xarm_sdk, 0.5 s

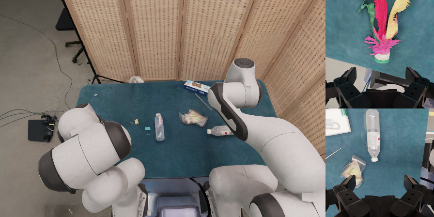R 332 -247 316, 0 -2 -100, -100 -2 0, 85. L 211 377 109, -35 -15 -92, 38 -93 0, 85. Camera -162 48 1128, 54 1 -84, -2 -100 -2
right.set_servo_cartesian([332.4, -246.7, 315.6, -179.9, -1.1, -88.6])
right.set_gripper_position(849)
left.set_servo_cartesian([210.5, 376.7, 108.8, 179.7, 22.4, 22.0])
left.set_gripper_position(850)

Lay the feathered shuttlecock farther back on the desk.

left.set_servo_cartesian([210.6, 379.7, 102.9, 180.1, 22.9, 22.7])
